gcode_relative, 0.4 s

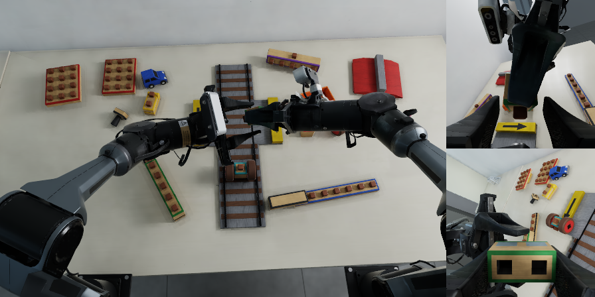R 329 -46 236, 24 89 -38, 43 -45 -78, 63. L 325 -30 234, 29 -94 -19, -91 -20 -37, 55. Camera -25 34 827, 43 -1 -90, -3 -100 0

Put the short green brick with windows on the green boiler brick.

T1 G91 G1 X0.0 Y0.0 Z0.0 A0.0 B0.0 C0.0 S21.8
T2 G91 G1 X1.6 Y-4.8 Z-0.8 A0.0 B0.0 C0.0 S55.1
